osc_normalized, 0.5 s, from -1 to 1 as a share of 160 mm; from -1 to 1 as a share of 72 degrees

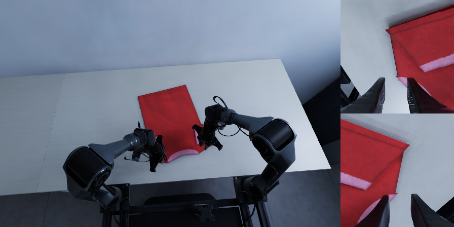R 196 -119 51, -34 9 -94, -77 -60 22, 25. L 149 90 54, -17 -24 -96, 97 -22 -12, 26. Camera -48 46 897, 45 -1 -89, -6 -100 -2

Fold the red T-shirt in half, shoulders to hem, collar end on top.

[-0.016, 0.010, -0.020, -0.011, 0.022, -0.051, 0.49, -0.007, -0.014, -0.024, -0.002, 0.008, 0.055, 0.48]
